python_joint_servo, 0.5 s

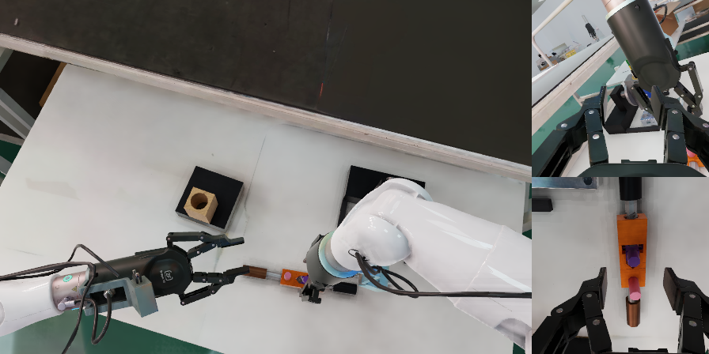R joints 105 -77 -100 76 -88 -72 -118, 356 -52 68, -4 13 -99, -100 1 5, 56. L joints -56 36 105 -52 -31 83 102, 344 70 230, 40 -92 0, -80 -35 -49, 46. Camera 232 5 931, 34 7 -94, 20 -98 0
right.servo_j([1.829, -1.341, -1.750, 1.331, -1.537, -1.257, -2.061])
right.gripper.move(0.056)
left.servo_j([-0.973, 0.635, 1.832, -0.914, -0.538, 1.454, 1.782])
left.gripper.move(0.046)

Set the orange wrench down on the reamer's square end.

right.servo_j([1.786, -1.353, -1.719, 1.343, -1.602, -1.265, -2.071])
left.gripper.move(0.045)
